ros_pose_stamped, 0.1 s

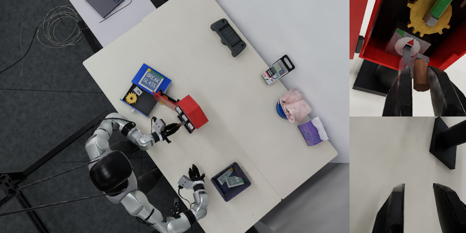R 275 -178 93, 29 77 -58, 72 22 65, 24. L 331 20 150, 96 -15 -24, -1 -87 49, 14. Camera 229 -99 1504, 9 12 -99, 80 -60 0
right_pose: {position: {x: 0.2749, y: -0.1778, z: 0.0927}, orientation: {x: -0.427, y: -0.778, z: -0.456, w: 0.066}}
right_gripper: {position: 0.0243}
left_pose: {position: {x: 0.3310, y: 0.0202, z: 0.1505}, orientation: {x: 0.774, y: 0.150, z: 0.580, w: 0.206}}
left_gripper: {position: 0.0136}

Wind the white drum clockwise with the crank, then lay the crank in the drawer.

right_pose: {position: {x: 0.2749, y: -0.1778, z: 0.0927}, orientation: {x: -0.427, y: -0.778, z: -0.455, w: 0.066}}
right_gripper: {position: 0.0245}
left_pose: {position: {x: 0.3357, y: 0.0199, z: 0.1504}, orientation: {x: 0.774, y: 0.149, z: 0.579, w: 0.209}}
left_gripper: {position: 0.0000}
